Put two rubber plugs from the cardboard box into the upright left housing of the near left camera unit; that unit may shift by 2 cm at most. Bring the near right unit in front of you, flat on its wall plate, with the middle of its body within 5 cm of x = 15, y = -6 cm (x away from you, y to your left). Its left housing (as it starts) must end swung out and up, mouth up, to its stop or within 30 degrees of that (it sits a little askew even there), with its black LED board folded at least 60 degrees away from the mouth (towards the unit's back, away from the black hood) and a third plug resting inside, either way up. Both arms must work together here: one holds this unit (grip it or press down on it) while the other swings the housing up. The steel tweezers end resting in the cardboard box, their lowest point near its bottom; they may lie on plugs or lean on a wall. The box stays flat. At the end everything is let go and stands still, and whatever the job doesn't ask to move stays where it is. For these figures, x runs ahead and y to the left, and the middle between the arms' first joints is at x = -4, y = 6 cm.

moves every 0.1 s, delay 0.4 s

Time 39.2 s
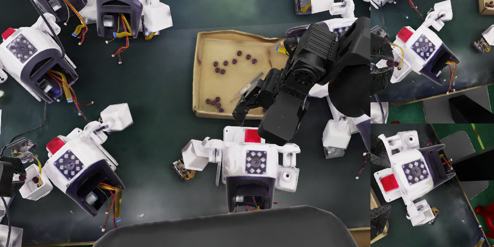C580 R536692279483593468410499543063e611623244 L420682257524597497486500401011e374565199

R503500504501492499500e499489514
R503500503500494499500e501486515
R505499505501496499500
R503499504
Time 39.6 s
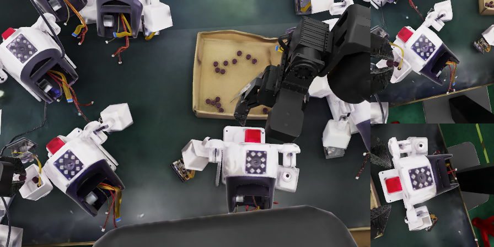C580 R538692281489593466405499530063e610620250 L420682257524597497486500401011e374565199

R502500501
hold
hold
hold
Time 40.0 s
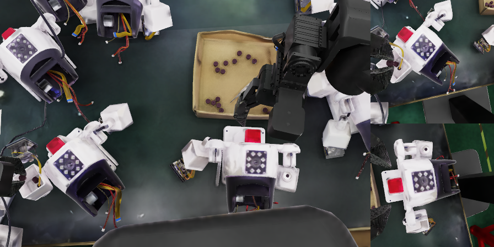C580 R539692281492594466403499522063e609617254 L420682257524597497486500401011e374565199

hold
R500505501500498500500 L499504501
R500510501500496500500 L499508501
R498519501500491499494 L500514500
R498526500500488499494e483502516 L500517498499500500500
R496527497499492500494e487501513 L500516498
R499523497500496499500 L500514498
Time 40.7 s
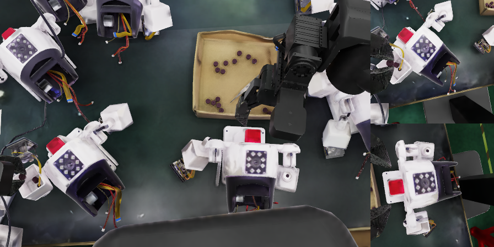C580 R539693282493594466402500520063e609617254 L420683258524597497486501401011e374566199

R499518495 L500508498
R498514494 L499504497
R499508496500500500467 L499502498499500500514
R499503498500500500467 L500501498499500500508
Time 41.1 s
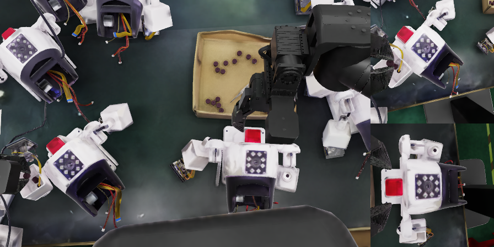C580 R539703281497594465400500509057e604618258 L420688258524597497485501401011e373569202

R499501499500500501474 L501501498499500500505
R501501499499500500488
R501501499499500500488
R501501499500500499488
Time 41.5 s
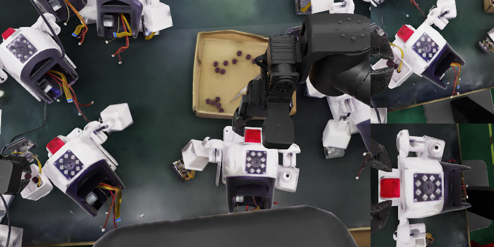C580 R538707280497594466400500508035e603620258 L420689258524597497486500401018e373570202

hold
hold
L500493500
L500486500
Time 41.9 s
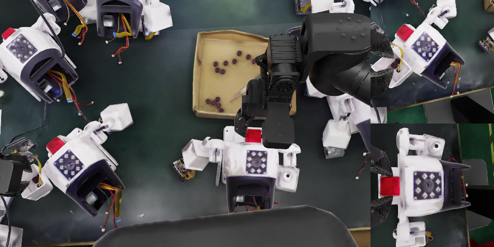C580 R538707280497594466400500508035e603620258 L420690258524597496486500401018e373570202

L511481505499499499504
L524480507497497498500
Re501495504 L520487508
Re501494505 L521497508499498498507
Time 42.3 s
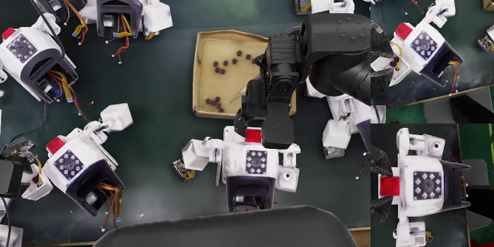C580 R538707280497594466400500508036e603620258 L420688257524597495486499401018e373570202

L526504507497496497506
L535506508496496496509
L534507509496496496506
L535508509496496496510
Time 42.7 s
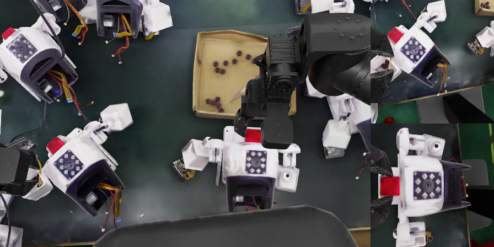C580 R538707280498594466400500508036e603619258 L427683259526596493489495401022e373571204

L534510510495495496507
L521507508497497497505
L520508508498497497508
L526512509497496497507
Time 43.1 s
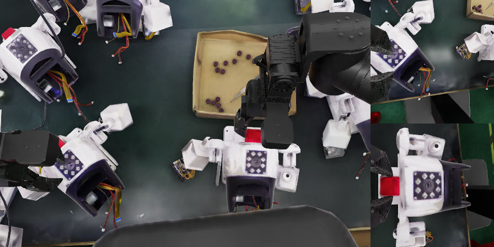C580 R538707280498594466400500508036e603618259 L440686261531594488495489401031e373582212

L522509507497497498505
L521510506497497498507
L526514508496495497506
L522511506497497497505e511526510
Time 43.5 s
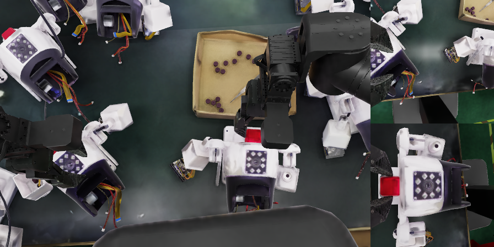C580 R538707280498594466400500508036e603618259 L450690263536592485500483401039e375591220

L521512506497497497508e512526508
Re501495503 L527516506495495497507
Re501495504 L523514505496496497505
L523514507497496497509
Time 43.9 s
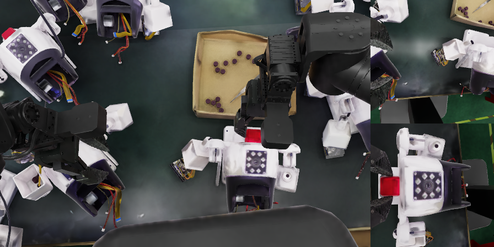C580 R538707280498594466400500508036e603618259 L460694265540590482504478403046e379601227

L526517508496495497508
L524515505496496497506
L523515506496495497508
L527518508495495497507
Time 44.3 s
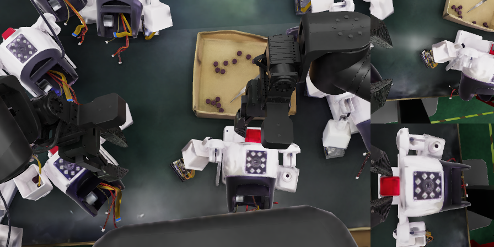C580 R538707280498594466400500508036e603617260 L470700267545587479508472404053e385611231

L523515506496496497505
L523515505496496497508
L524516506495495497507
L522513506496496497505
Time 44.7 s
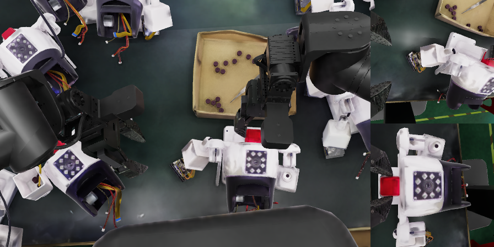C580 R538707280498594466400500508036e603617260 L480706269550583477513466407062e391619235

L517511506498497498508e517515501
L516510505498497498506e516514500
L515509503497497498505
L511508503498498499500
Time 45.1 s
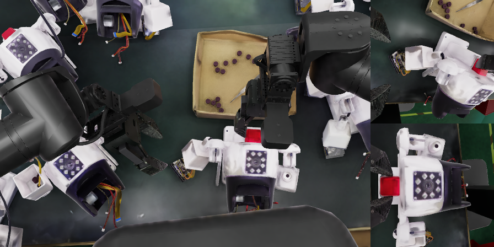C580 R538707280498594466400500508036e603617260 L490712270555579474516459410070e399626238

L509505504499498499500
L506504503
L504503502499499499500
L504503502
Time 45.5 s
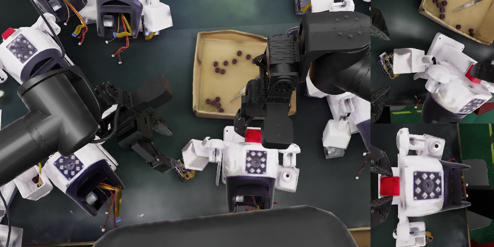C580 R538707280498594466400500508036e603617260 L496716272558577474519456412076e405631238

L504503502499499499500
L505503502
L505503502
L505503502499499499500
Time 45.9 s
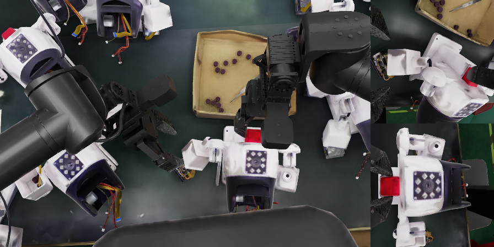C580 R538707280498594466400500508036e603617260 L499717272559576473519455413077e407632239

L502502502
hold
hold
hold
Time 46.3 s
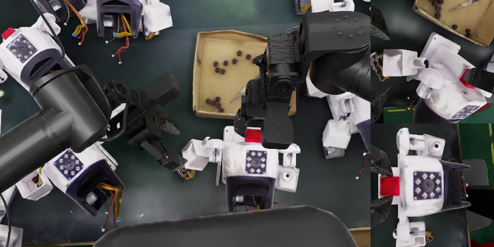C580 R538707280498594466400500508036e603617260 L501718273560575473520453414077e409633239

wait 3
L504505499
L509510497
L515518492501500501495
L518523490501500501495
L517520489500500500495
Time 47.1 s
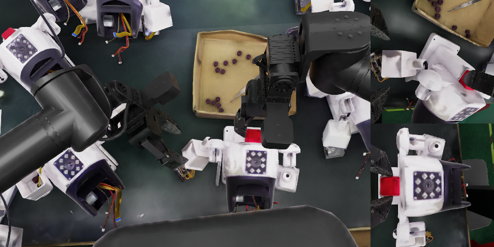C580 R538707280498594466400500508036e603617260 L501719273561575473520453414077e410634239

L512517492499500500495
L506510495500500500490
L501504497500501500490
L499501498500501500490
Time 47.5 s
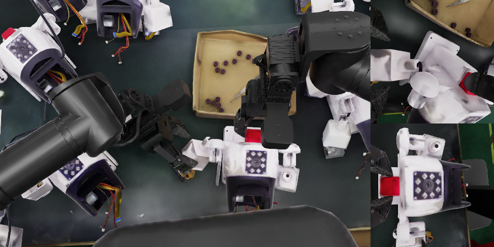C580 R538707280498594466400500508036e603617260 L507725271561575474520454414073e415637239

L499501500500500501490
L499501500500500501490
L499500500500500500490
L500500500500500500490
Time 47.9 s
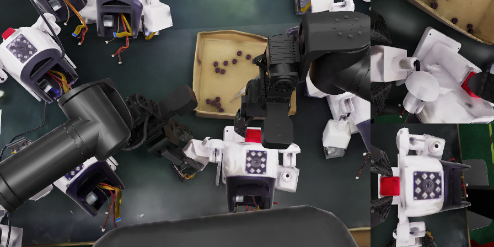C580 R538707280498594466400500508036e603617260 L510728270561575474520454414064e417639238

L499501500500500500490
L499501500500500500495
L499501500500500500495
L499501500500500501495
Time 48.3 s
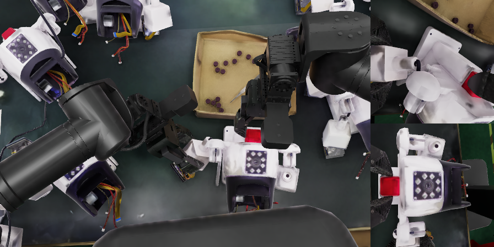C580 R538707280498594466400500508036e603617260 L510729269561575473520453414054e417639239

L499501500500500501505
hold
hold
L496499501502498501500
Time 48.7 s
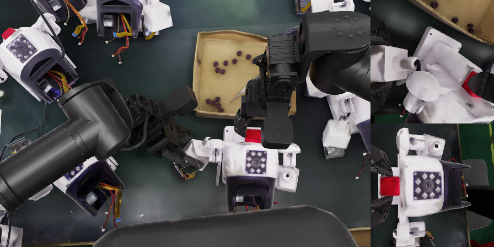C580 R538707280498594466400500508036e603617260 L510729269561575473520453414053e417639238

L493497501503496502500
L490494501505494503500
L487493502505492504500
L487491502506492504500
L487490502507493504500
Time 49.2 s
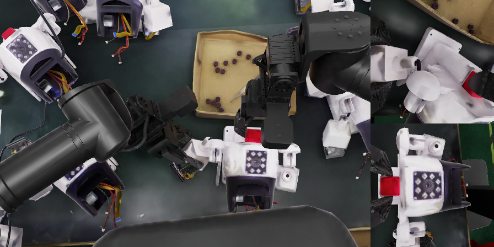C580 R538707280498594466400500508036e603617260 L509728270560576476522455413054e416639237

L487490502507494504500
L488489502507494504500
L488488503508494504500
R502501500 L488488503508495504500
